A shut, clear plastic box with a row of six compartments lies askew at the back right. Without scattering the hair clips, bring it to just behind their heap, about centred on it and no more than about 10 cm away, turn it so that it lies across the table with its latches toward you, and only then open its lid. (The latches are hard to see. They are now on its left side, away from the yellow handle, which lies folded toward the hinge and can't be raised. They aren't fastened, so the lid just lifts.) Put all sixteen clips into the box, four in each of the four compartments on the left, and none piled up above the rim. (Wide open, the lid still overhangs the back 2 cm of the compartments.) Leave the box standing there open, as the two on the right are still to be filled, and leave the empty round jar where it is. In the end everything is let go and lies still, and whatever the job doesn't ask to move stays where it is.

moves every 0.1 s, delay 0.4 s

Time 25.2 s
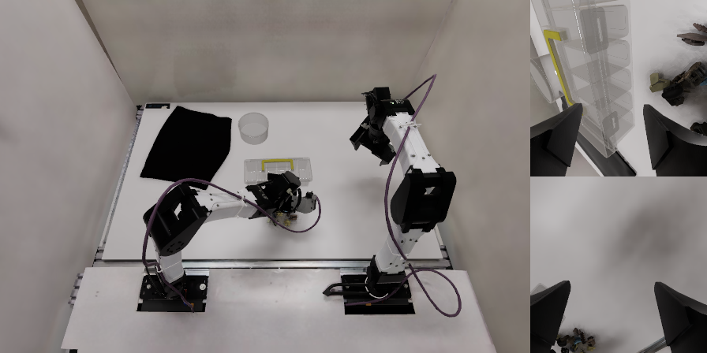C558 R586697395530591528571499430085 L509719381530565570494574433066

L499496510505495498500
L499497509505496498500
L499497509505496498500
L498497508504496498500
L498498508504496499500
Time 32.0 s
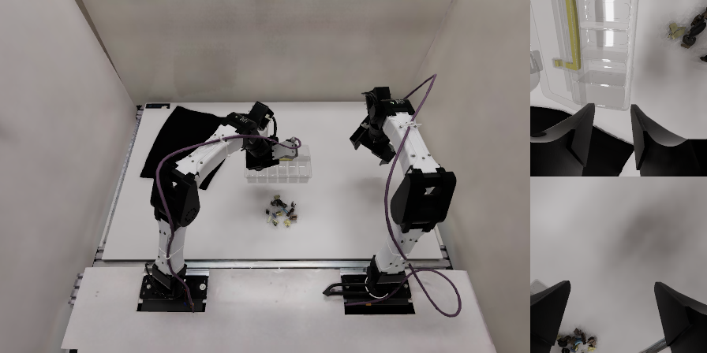C558 R586697396530591529571499430085 L496705393537591520502520402039

L499485495500499496500
L499486495500499496500
L499491496499499497500
L499497496
L499503497
L499505497
L499505498
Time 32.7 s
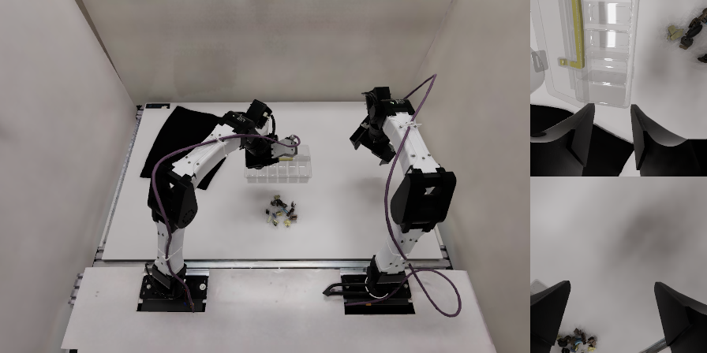C558 R586697396530591529571499430085 L496701393540589521503522402039

L498505498
L498505498
L498505498
L499505498
L499505497
L499504497
L499504498
L499504498
L499504498
L499504498
L508510479495496501495
L517516460492491500495
L525520443490487500500
L533517439492486500500
L535515443493483499500
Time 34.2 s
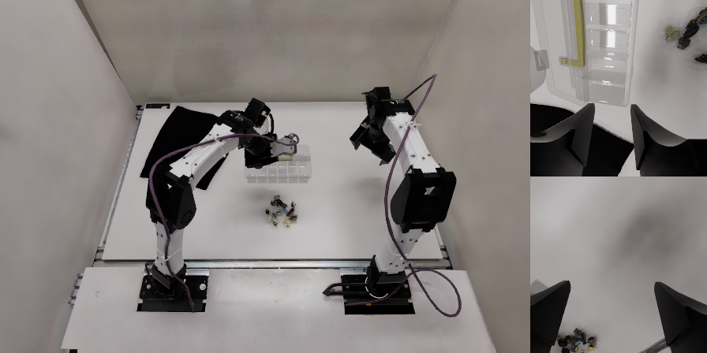C558 R586697396530591529571499430085 L496700392540589521504521402039

L532517449493480499500
L525527459494480499500
L521534467495482499500
L515534481497485499500
L513530492500488499500
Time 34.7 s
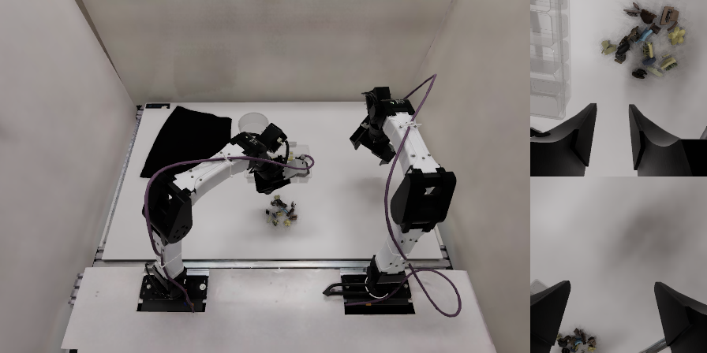C558 R586697396530591529571499430085 L504708369537592512515507401035

L512520501502491498500
L510517504503495498500
L508513504503497499500
L506512504503499500500
L505510504503499501500
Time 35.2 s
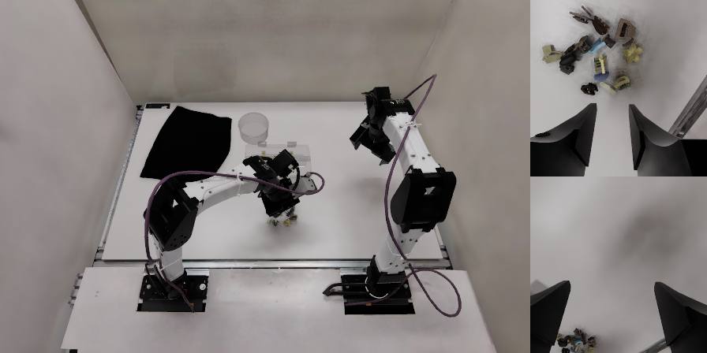C558 R586697396530591529571499430085 L508718356534594508530498405035

L505509503503500502500
L504509502502500502500
L503509501502500502500
L503509502
L503509501
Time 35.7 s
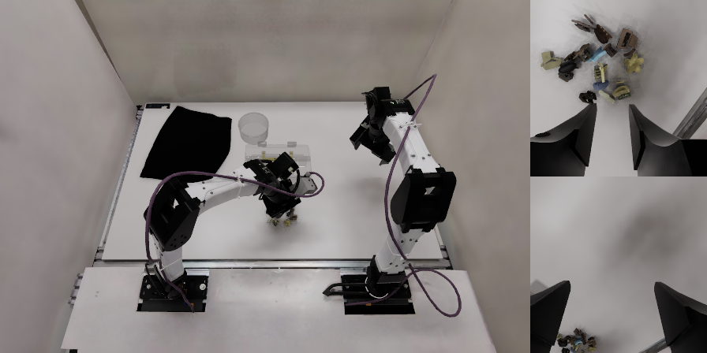C558 R586697396530591529571499430085 L510720357537592511534498406035

L503509501
L503509501502500502500
L503509501502500502500
L503509501502500502500
L503509501502500502500
L502509501502500503500
L502509501
L501508501
L500508502
L500508502
L500508501
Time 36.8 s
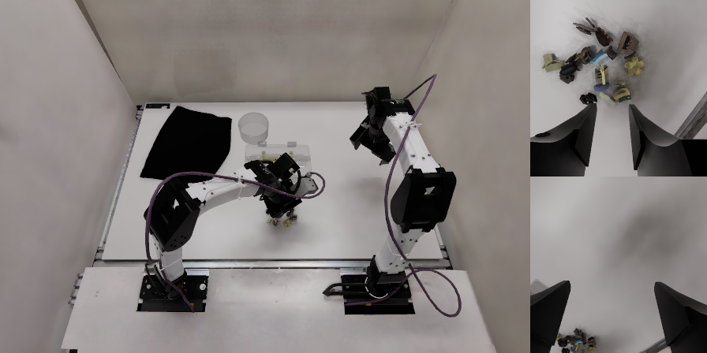C558 R586697396530591529571499430085 L510720357537592512534499406035

L501508501
L501508501
L501508501
L501508501
L501508501
L501507501
L501504501
hold
L501498501
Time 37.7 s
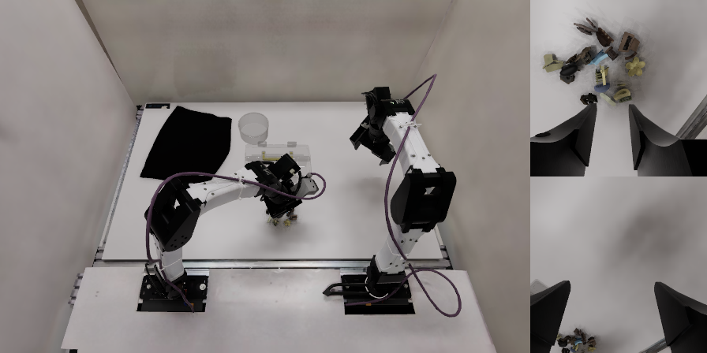C558 R586697396530591529571499430085 L510721357536592513535500406035

L501498501
hold
L504500504
L507501507
L508509508
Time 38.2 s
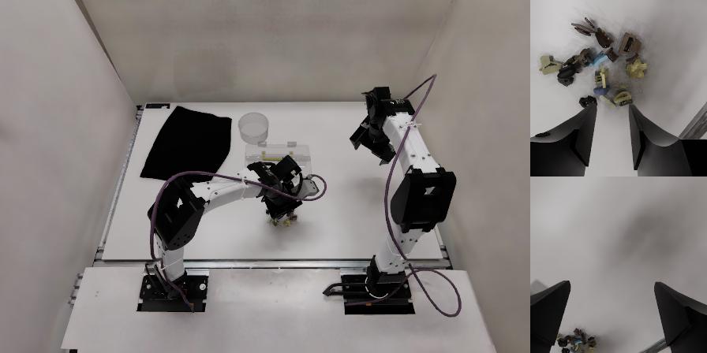C558 R586697396530591529571499430085 L510723357534593513535500406035

L509513510
L508515509502501497500
L506515507502501497500
L503515504
L500515503
L500513502
L500511502
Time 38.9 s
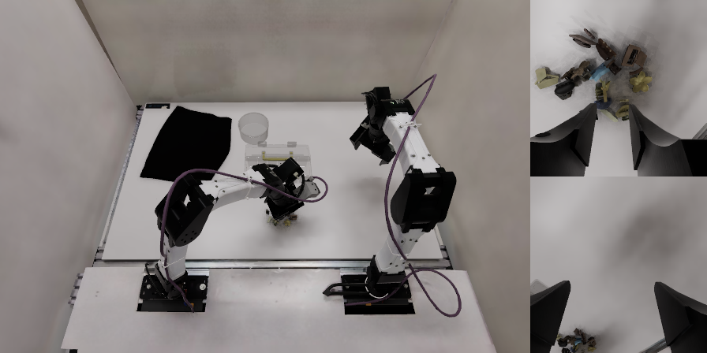C558 R586697396530591529571499430085 L512729358534593512535500406035

L499511502
L499511501
L498511501
L498510501
L498510501
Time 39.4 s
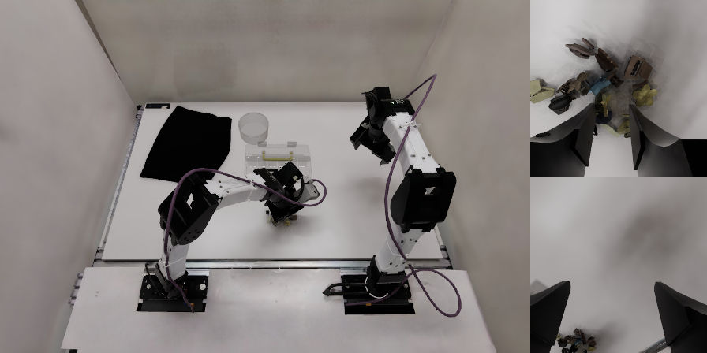C558 R586697396530591529571499430085 L513733359534593513535500406035

L496510500
L495510499
L495510498
L494510498
L494510498
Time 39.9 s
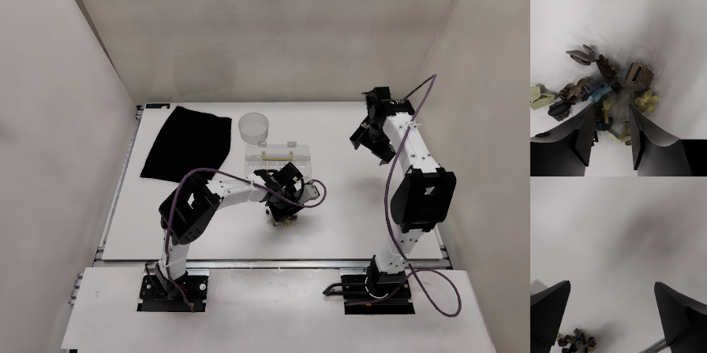C558 R586697396530591529571499430085 L514734360536592514535501406035

L494510498
L494510498
L494510498498500502494
L494510498498500502494
L494510498498500502488
L493510499499500502488
L493510499499500502488
L492510499499500503488
L492510499499501503490
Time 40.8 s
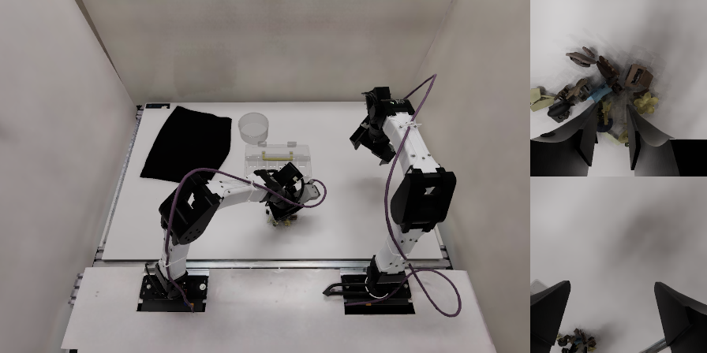C558 R586697396530591529571499430085 L514734360537592514534500406030

L492510499499501503491
L492510499499500503494
L491510499499500503494
L491493499500501504504
L491477499500502504500
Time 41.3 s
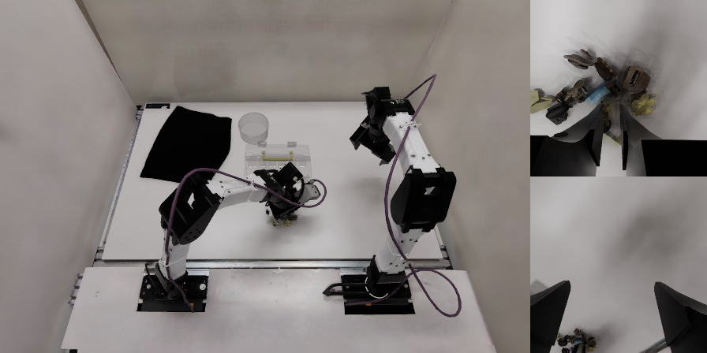C558 R586697396530591529571499430085 L515734359538592513534499406016

L491461499501503504500
L493445499501504502500
L494430505505507500500
L490422508507510499500
L481431517508512500500
